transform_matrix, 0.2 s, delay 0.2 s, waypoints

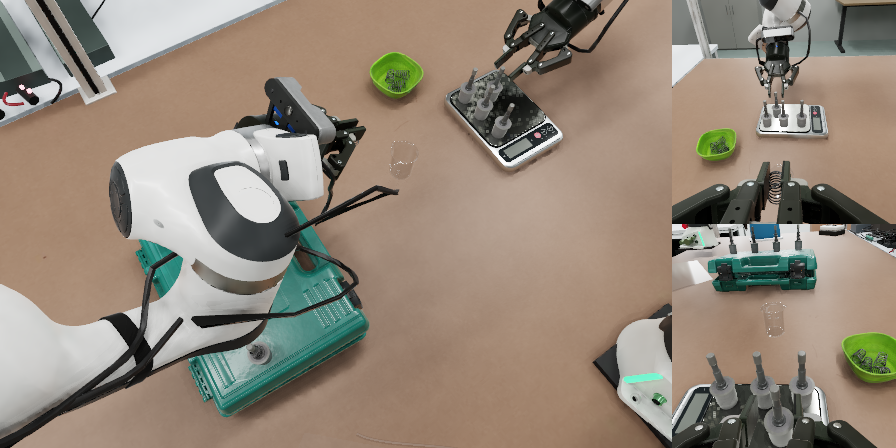R 539 -614 97, -3 88 -47, 100 4 0, 35. L 490 -234 238, 4 -89 -46, -100 -4 0, 14. Camera 152 15 810, 36 -24 -90, -53 -85 1
right matrix: -0.020 0.999 -0.033 0.539 0.471 0.038 0.881 -0.614 0.882 0.002 -0.472 0.097; gripper: 0.035
left matrix: 0.016 -0.999 0.040 0.490 -0.460 -0.043 -0.887 -0.234 0.888 -0.004 -0.460 0.238; gripper: 0.014

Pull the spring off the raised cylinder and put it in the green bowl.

right matrix: -0.017 0.999 -0.036 0.537 0.477 0.040 0.878 -0.613 0.879 -0.002 -0.477 0.142
left matrix: 0.023 -0.998 0.066 0.482 -0.447 -0.069 -0.892 -0.257 0.894 -0.009 -0.448 0.235; gripper: 0.000
